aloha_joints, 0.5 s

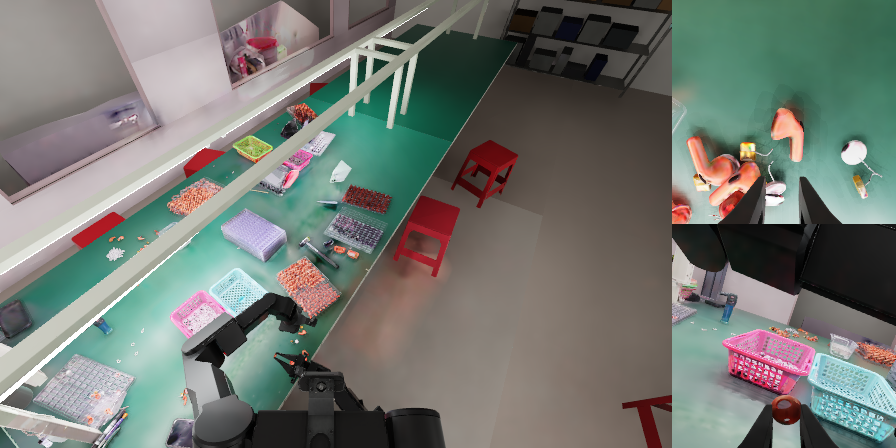R joints 0 2 41 -93 18 22 -20, 280 169 113, 35 91 23, 86 -41 31, 13. L joints 50 -30 -64 78 46 -61 -69, 416 122 34, -2 -17 -98, -97 24 -2, 16. Camera -76 -22 1215, 66 -1 -75, 1 -100 1
[0.867, -0.518, -1.126, 1.369, 0.800, -1.067, -1.205, 0.16, -0.003, 0.028, 0.724, -1.615, 0.309, 0.390, -0.347, 0.13]

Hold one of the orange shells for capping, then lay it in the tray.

[0.847, -0.508, -1.149, 1.350, 0.752, -1.058, -1.135, 0.17, -0.003, 0.028, 0.724, -1.615, 0.309, 0.390, -0.347, 0.09]
